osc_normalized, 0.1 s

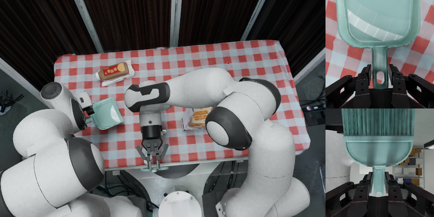R 170 89 143, -96 -1 -27, 2 -100 -1, 21. L 385 391 101, 0 -1 -100, -93 -38 1, 31. Camera 7 57 1192, 36 -2 -93, -7 -100 -1

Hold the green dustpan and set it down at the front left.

[0.000, 0.000, 0.000, 0.000, 0.000, 0.000, 1.00, -0.001, 0.003, 0.001, 0.000, 0.000, 0.000, 1.00]
